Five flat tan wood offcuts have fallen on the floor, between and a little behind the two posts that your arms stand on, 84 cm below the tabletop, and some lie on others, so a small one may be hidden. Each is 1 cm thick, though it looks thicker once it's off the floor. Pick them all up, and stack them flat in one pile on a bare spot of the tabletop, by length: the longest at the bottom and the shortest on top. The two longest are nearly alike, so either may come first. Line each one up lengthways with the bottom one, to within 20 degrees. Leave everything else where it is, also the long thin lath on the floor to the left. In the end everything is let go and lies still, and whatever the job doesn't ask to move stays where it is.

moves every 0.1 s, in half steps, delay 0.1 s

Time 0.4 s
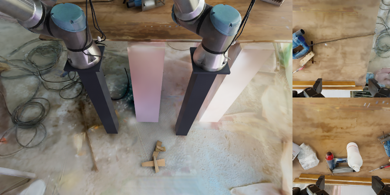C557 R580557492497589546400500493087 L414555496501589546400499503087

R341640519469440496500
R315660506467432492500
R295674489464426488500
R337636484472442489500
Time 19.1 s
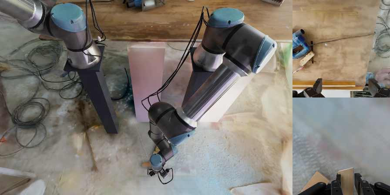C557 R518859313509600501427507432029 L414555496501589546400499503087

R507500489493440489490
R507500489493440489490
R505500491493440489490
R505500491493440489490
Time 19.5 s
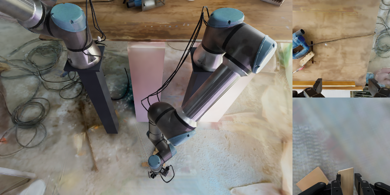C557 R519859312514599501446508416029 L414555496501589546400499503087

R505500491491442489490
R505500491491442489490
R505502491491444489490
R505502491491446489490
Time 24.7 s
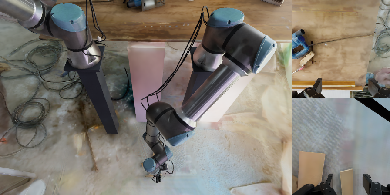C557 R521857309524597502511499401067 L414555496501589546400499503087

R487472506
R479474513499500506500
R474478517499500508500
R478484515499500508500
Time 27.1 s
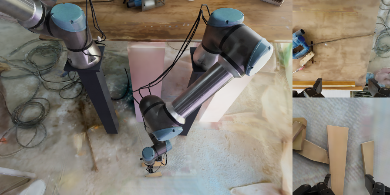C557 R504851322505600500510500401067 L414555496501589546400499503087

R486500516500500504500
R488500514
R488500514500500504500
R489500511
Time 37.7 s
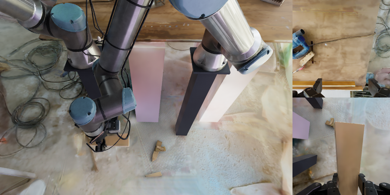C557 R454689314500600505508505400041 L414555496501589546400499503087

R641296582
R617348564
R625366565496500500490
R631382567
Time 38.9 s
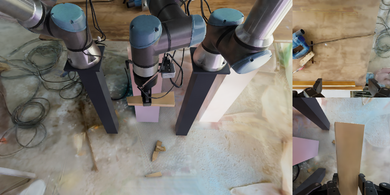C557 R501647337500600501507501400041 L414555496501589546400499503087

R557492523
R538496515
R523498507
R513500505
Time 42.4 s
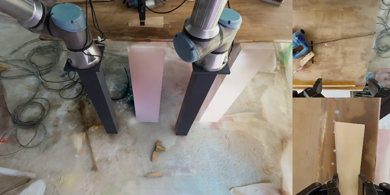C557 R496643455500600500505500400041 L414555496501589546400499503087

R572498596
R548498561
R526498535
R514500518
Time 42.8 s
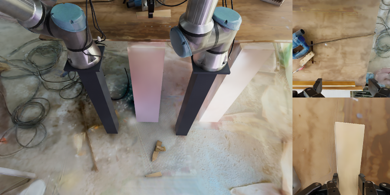C557 R504643465500600500505500400041 L414555496501589546400499503087

R505500509
R503500506
R500500504
hold
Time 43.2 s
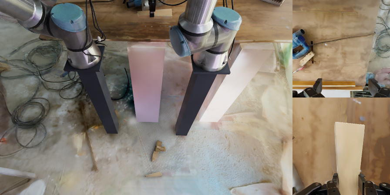C557 R505643467500600500505500400041 L414555496501589546400499503087

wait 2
R500508500
R500518500
R500526500
R500534498
R500536498
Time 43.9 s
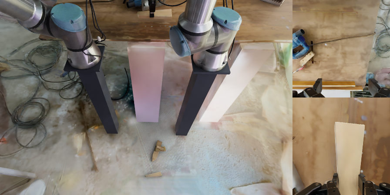C557 R504645467500600500505500400041 L414555496501589546400499503087

R500538498
R502538496
R502536496
R502532496
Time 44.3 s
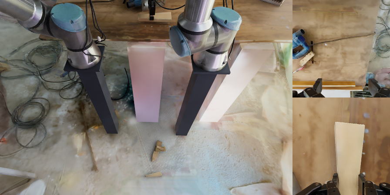C557 R504649467500600500505500400041 L414555496501589546400499503087

R502528496
R502522496
R500518498
R500514498500502500521
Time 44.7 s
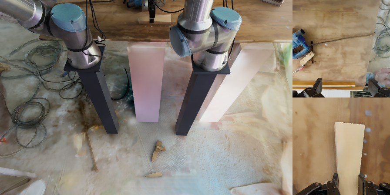C557 R504652467500600500505500400041 L414555496501589546400499503087

R500510498500502500521
R502506496500502500521
R502504496500500500521
R502502496500500500520
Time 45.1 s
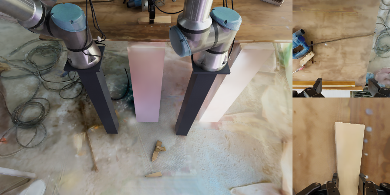C557 R504653467500600500505500400058 L414555496501589546400499503087

R502502496500500500505
R500500498
hold
hold
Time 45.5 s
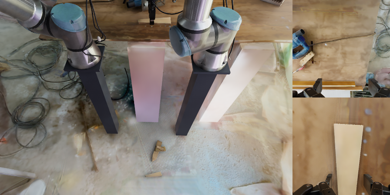C557 R505653467500600500505500400063 L414555496501589546400499503087

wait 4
R500492502
R500486502
R500478500
R500470500
R500466500
R500464500
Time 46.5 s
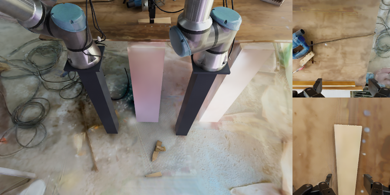C557 R505650467500600500505500400063 L414555496501589546400499503087

R500462500
R500462500
R500462500
R500462500
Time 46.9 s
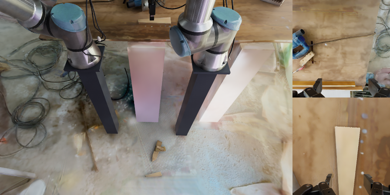C557 R504646467500600500505500400063 L414555496501589546400499503087

R500472500
R500480500
R500490500
R500494500
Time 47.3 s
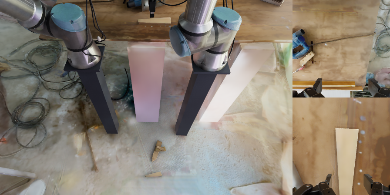C557 R504642467500600500505500400063 L414555496501589546400499503087

hold
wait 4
R495502495
R481504480
R462506454
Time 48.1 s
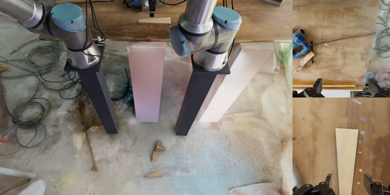C557 R504642466500600500505500400063 L414555496501589546400499503087

R438510423
R417514385
R403518347
R396520309
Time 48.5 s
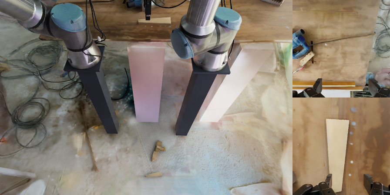C557 R496643457500600500505500400063 L414555496501589546400499503087

R398522275500498500500
R406524245
R435518296
R451520278
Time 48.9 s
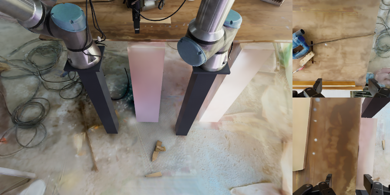C557 R484645430500600500505500400063 L414555496501589546400499503087

R471520262
R492522233
R500518284
R523520274500498500500
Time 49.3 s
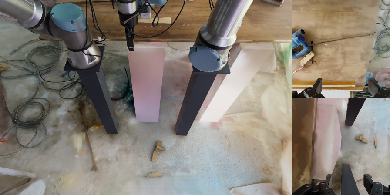C557 R480648402500600500505500400063 L414555496501589546400499503087

R545520271
R567522258
R561518309
R578518313
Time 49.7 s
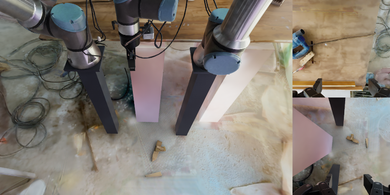C557 R485650375500600500506500400063 L414555496501589546400499503087

R592518326500498500500
R604518328
R611516339
R608514362
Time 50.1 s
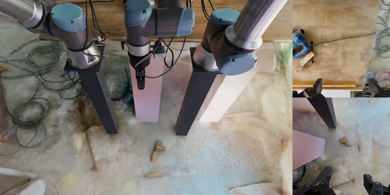C557 R495652354500600500507500400063 L414555496501589546400499503087

R596512392
R573510423
R550506452
R529504472
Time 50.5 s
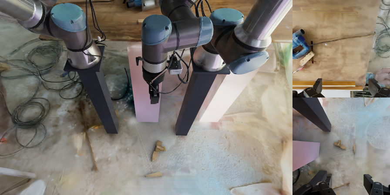C557 R506653341500600500507500400063 L414555496501589546400499503087

R516502486
R507502495
R504502498
hold
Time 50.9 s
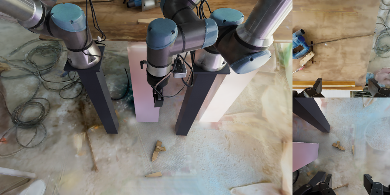C557 R507653340500600500507500400063 L414555496501589546400499503087

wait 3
R498502500
R490504499
R475508495
R457514491500502498500
R436522486500504498500
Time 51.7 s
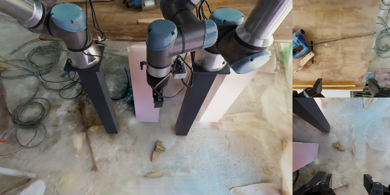C557 R506654339500600500507500400063 L414555496501589546400499503087

R417534482500508498500
R401546480500510498500
R384562478500512498500
R370580476500512498500
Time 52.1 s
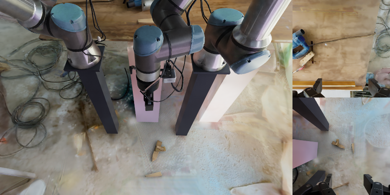C557 R496659337501600500504500400063 L414555496501589546400499503087

R360600477498514498500
R352624478498514498500
R348648480498516498500
R349674484500516498500
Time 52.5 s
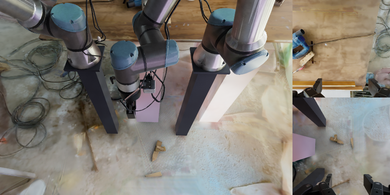C557 R480671334502600500498500400063 L414555496501589546400499503087

R354700490500518498500
R363726497500518498500
R399682500500514498500
R412700505500514498500
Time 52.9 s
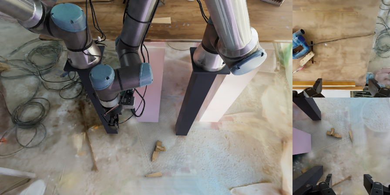C557 R462695333503600500491500400063 L414555496501589546400499503087

R427722511500516498500
R438758518500518498500
R456712516500514498500
R470734522498514498500
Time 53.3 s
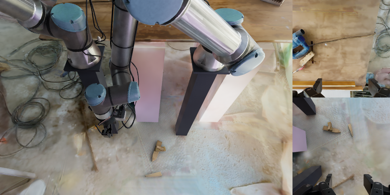C557 R454721334504600499485500401063 L414555496501589546400499503087

R491752527498516498500
R499702524498512498500
R518730530500514498500
R541750535500514498500
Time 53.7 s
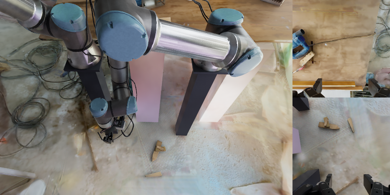C557 R453748337504600499480499402063 L414555496501589546400499503087

R538700530500512498500
R561724535500514498500
R585738538500514498500
R572690531500512498500
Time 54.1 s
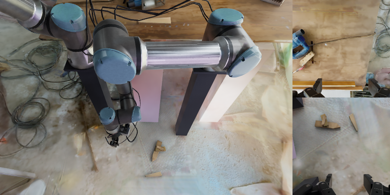C557 R458775341505600498474500403063 L414555496501589546400499503087

R597706536500514498500
R620714540500514498500
R648726542500516498500
R625680535500512498500
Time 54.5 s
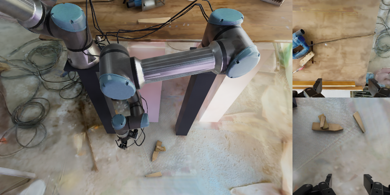C557 R470800346506600498469500405063 L414555496501589546400499503087

R641676535500512498500
R653668534498512498500
R672668535498512498500
R683662534498512498500
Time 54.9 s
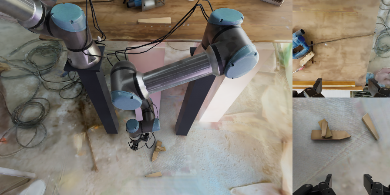C557 R488822350507600497464500407063 L414555496501589546400499503087

R687648532500512498500
R679628529500512498500
R662606525500510498500
R641584519500508498500
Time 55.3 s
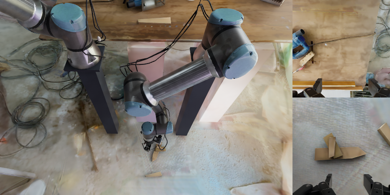C557 R510839354507600497460500408063 L414555496501589546400499503087

R613564514500506498500
R582544510
R551528506
R529516505
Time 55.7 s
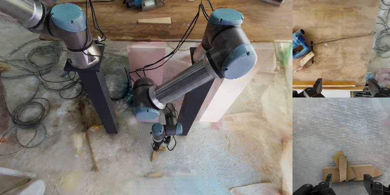C557 R523846355508600497458500409063 L414555496501589546400499503087

R512508503
R504504502
hold
hold
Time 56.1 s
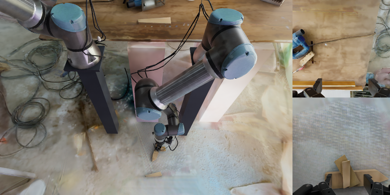C557 R525847356508600497457501410063 L414555496501589546400499503087

hold
hold
R500510498500500500482
R502518498500498500482
R504528498500498500482
